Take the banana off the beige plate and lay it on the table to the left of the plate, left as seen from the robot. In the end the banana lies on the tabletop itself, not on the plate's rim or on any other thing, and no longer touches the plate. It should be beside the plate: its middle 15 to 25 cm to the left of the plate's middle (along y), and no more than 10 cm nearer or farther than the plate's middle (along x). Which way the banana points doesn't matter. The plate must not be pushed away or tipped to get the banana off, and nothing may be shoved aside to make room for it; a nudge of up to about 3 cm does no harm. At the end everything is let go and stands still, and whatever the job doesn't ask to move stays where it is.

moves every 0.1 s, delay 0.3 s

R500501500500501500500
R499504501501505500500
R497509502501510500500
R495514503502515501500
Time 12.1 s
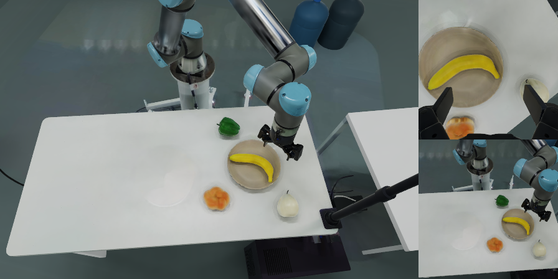C561 R564704347509599496576490436088

R494517505502519501500
R493519505503523501500
R492523507503526501500
R491524507503528501500
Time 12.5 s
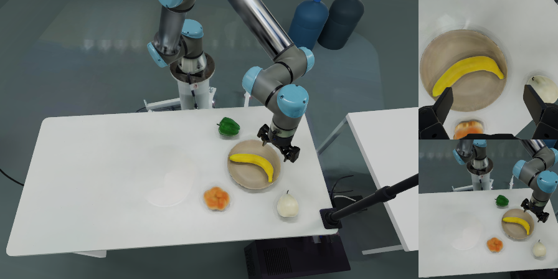C561 R563707348508600496567492426088

R489526508502529502500
R489526508502530502500
R489525508502530502500
R490524509502529502500
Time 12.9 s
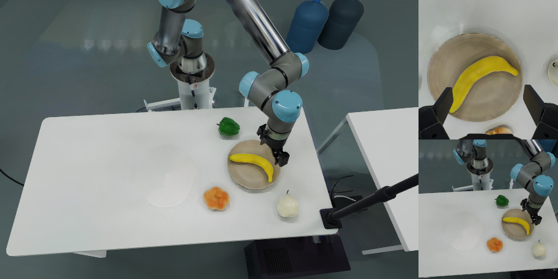C561 R559717351506600498535496407088

R489523509502527502500
R489521508502525502500
R491518507501522502500
R492515506501518502500
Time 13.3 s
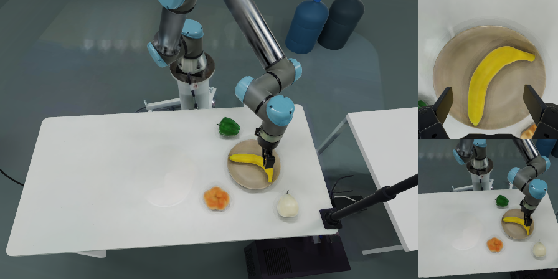C561 R556724354503600499504499400088

R494512505500514501500
R497507503500509500500
R499503501500504500500
hold
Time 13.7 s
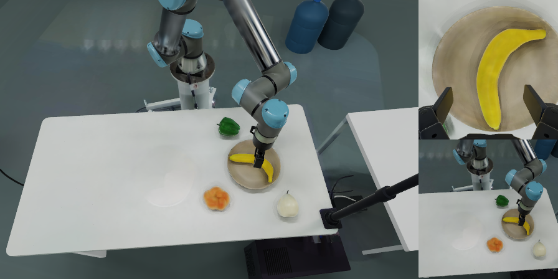C561 R552731357500600500475500403088

hold
hold
hold
R500506499500500500483
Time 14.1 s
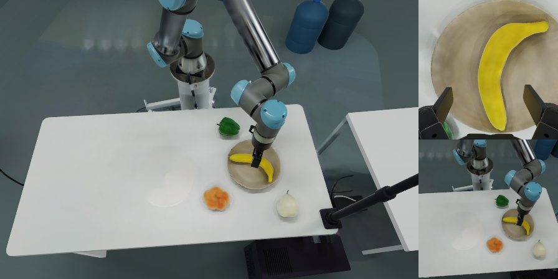C561 R552732357500600500472500404088

R500512500500500500483
R500517500500500500484
R499511501
R500511500
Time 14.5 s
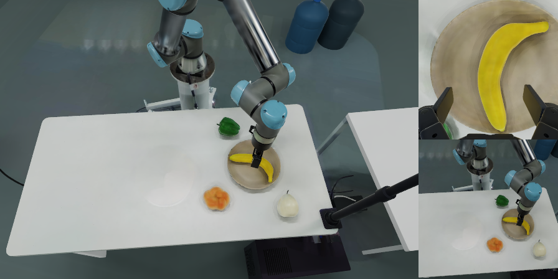C561 R552733357500600500472500404073

R500512500
R500517500
R499511501
R499506500500500500460
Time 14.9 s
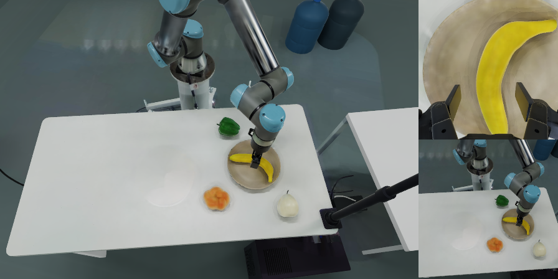C561 R552737357500600500472500404071

R500503500500500500460
R500502500500500500460
R500501500500500500460
R500500501500500500461
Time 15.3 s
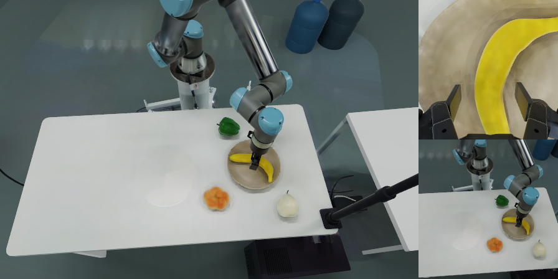C561 R552741357500600500472500404062

R500501501500500500465
R500501501500500500466
R500500501500500500466
R500488501
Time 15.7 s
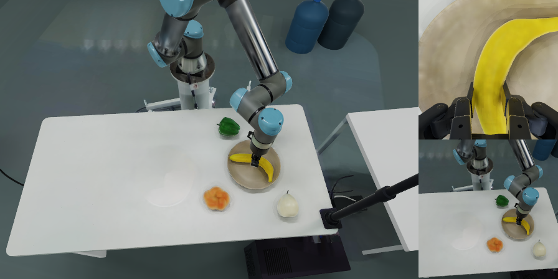C561 R552741357500600500472500404034

R500476501
R510460497
R520454494
R538454490
R548459488
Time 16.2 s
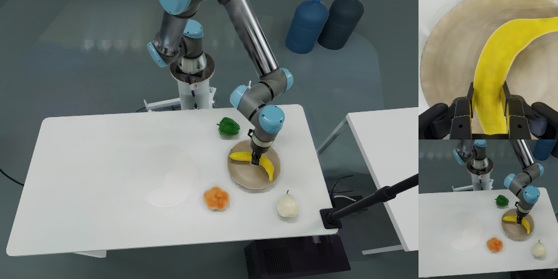C561 R552735357500600501472500404034

R536476491
R515491496
hold
hold
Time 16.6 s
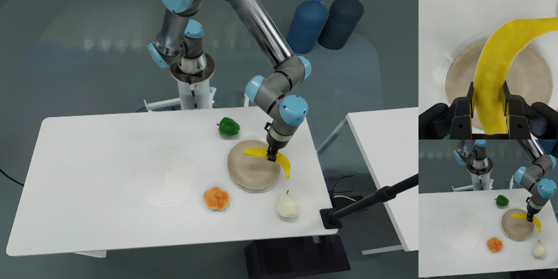C561 R565721353500600500472500404034

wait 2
R503501499500501500490
R511503496500506500490
R522506491500512500490
R532510487500518500490
R540514484500522500490
R545517484500525500490
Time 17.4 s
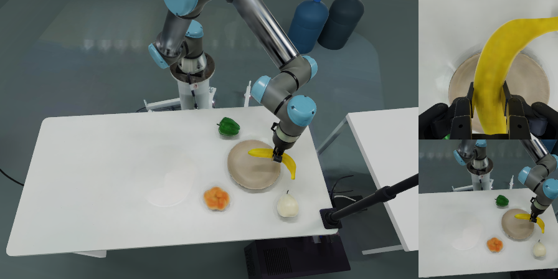C561 R569721352500600500467500405034

R549520484500527500490
R549522486500528500490
R547523488500527500490
R543522491500525500490
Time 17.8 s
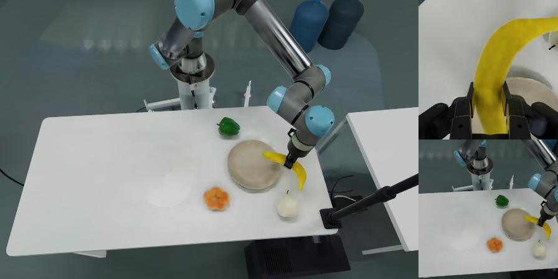C561 R583726346500600500442500418034

R537519493500521500490
R529515495500517500490
R518510497500510500490
R508505499500505500490
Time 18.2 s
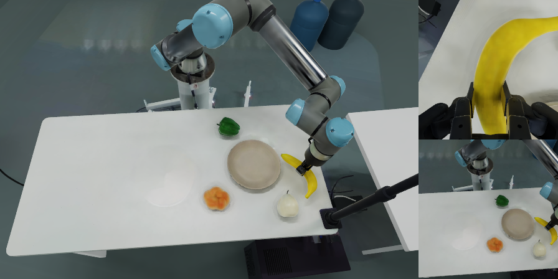C561 R601735342500600500417500444034

R502501500
hold
hold
hold
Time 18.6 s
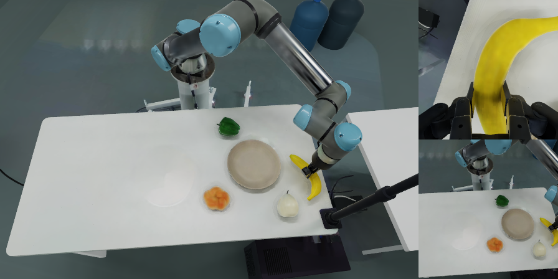C561 R605738341500600500412500452034

R501505500
R501511500
R501514500
R500511501
R500508501
R500505501501500500530
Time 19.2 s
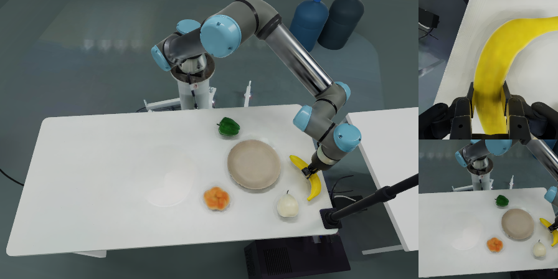C561 R605740341500600500412500452034

R500504500501500500530
R500501500500500500530
R499500499500500500523
R499492500500500500510
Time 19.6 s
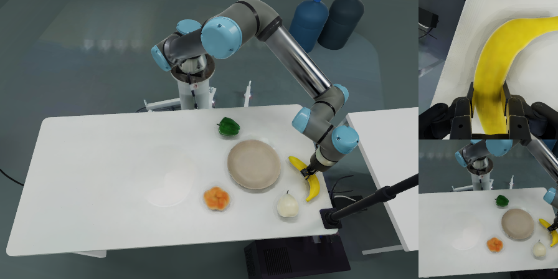C561 R605742341500600500412500452038

R500483500
R500465500500500500524
R500450499499500500524
R500437499499500500523
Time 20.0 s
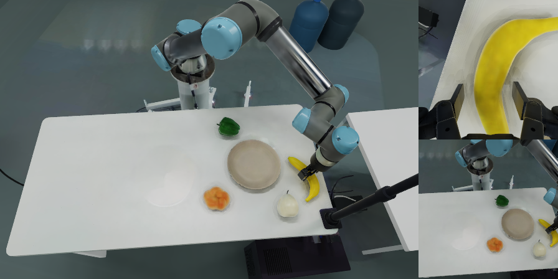C561 R605741341500600501412500452064

R500434500499500500511
R501456500
R500481500
R500499500
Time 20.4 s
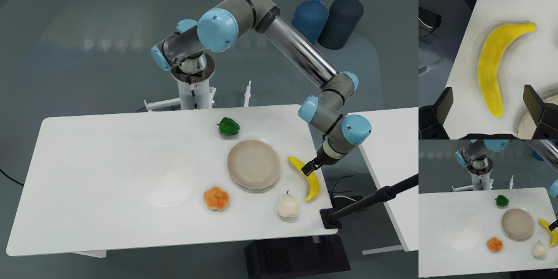C561 R605721341500600500412500452088

hold
hold
hold
hold
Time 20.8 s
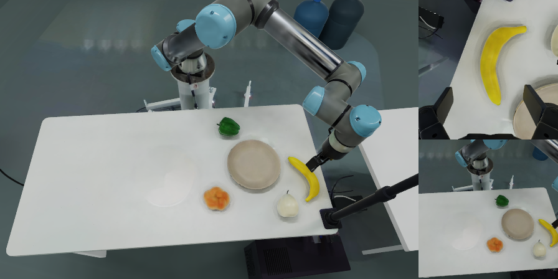C561 R605716341500600500412500452088

hold
hold
hold
hold
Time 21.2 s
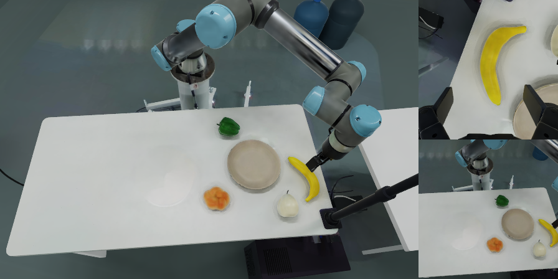C561 R605716341500600500412500452088

hold
hold
hold
hold
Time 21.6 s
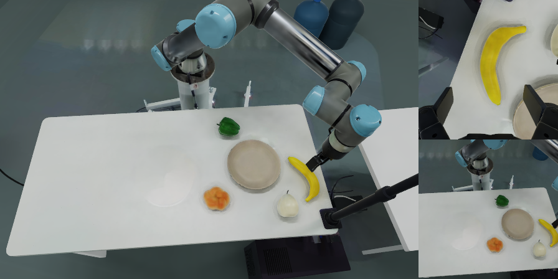C561 R605716341500600500412500452088

hold
hold
hold
hold
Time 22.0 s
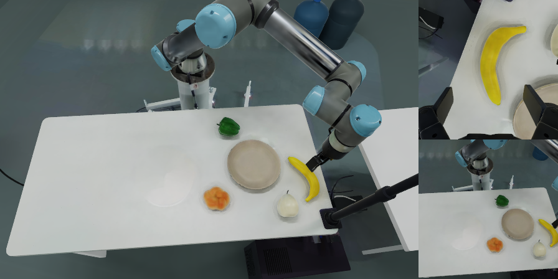C561 R605716341500600500412500452088

done
